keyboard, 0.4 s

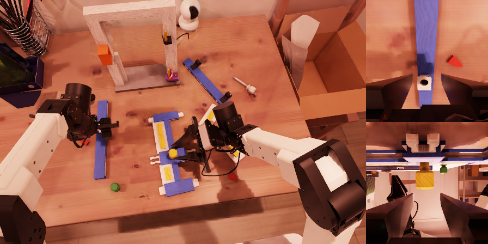R -15 684 205, -92 34 -20, 21 -1 -98, 39. L -272 705 270, -3 98 18, -99 -1 -11, 48. Camera 752, 0 91 40, 100 0 0

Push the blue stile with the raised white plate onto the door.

R> a3 f10 w1 x1 L> f13 w1
